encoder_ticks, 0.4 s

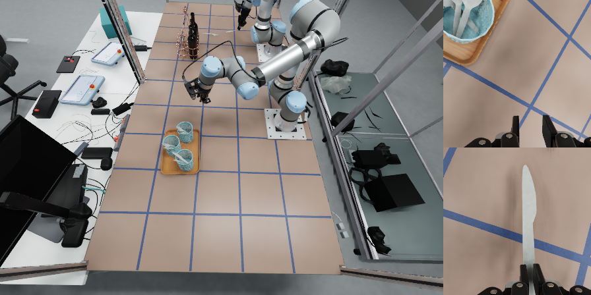R joints 11 -93 140 -135 -71 -99, 276 -657 59, 28 11 -95, 32 -95 -2, 10. L joints -63 -90 -109 -66 68 -8, 547 386 238, 22 -31 -93, 51 -77 38, 27. Camera 449 1137 1026, -3 -49 -87, -100 -1 4
2174,989,3643,515,1239,923,10,1327,1025,812,1298,2818,1953,27

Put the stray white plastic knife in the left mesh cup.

2175,960,3648,546,1232,902,0,1327,1025,812,1298,2818,1953,27
